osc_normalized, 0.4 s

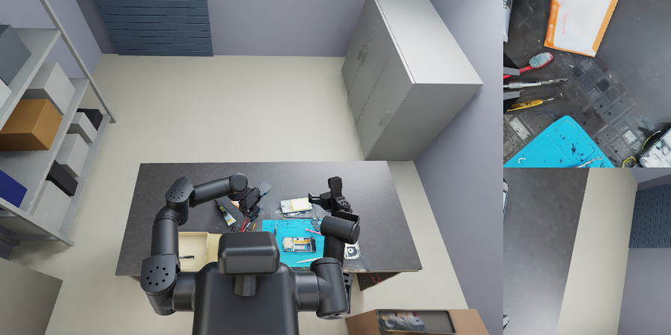R 464 -323 219, 79 23 -57, 29 -96 1, 107. L 390 -11 73, 0 0 -100, -63 -77 0, 16. Camera -127 -1 1329, 54 -1 -84, 0 -100 2

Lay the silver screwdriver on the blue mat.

[0.000, 0.000, 0.000, 0.000, 0.000, 0.000, -1.00, 0.054, -0.048, -0.226, -0.003, -0.007, 0.018, 0.69]
